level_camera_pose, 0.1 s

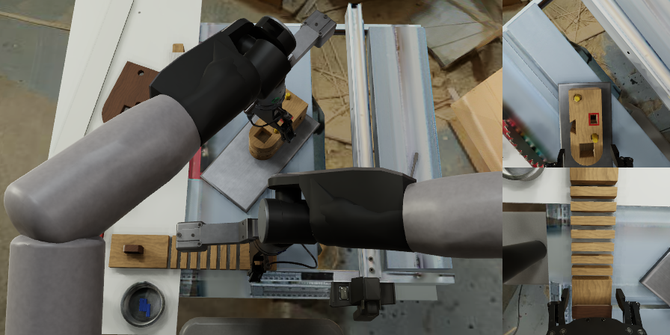R 2 883 144, -16 99 0, 2 0 100, 69. L 31 812 364, 5 100 7, 77 1 -63, 69. Camera 909, 0 95 33, 100 0 0
R501721286484599500502500600069 L508703341505600507577501437069

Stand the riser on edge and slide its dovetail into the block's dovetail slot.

R500722286484599500502500600070 L508702341505600507577500437070
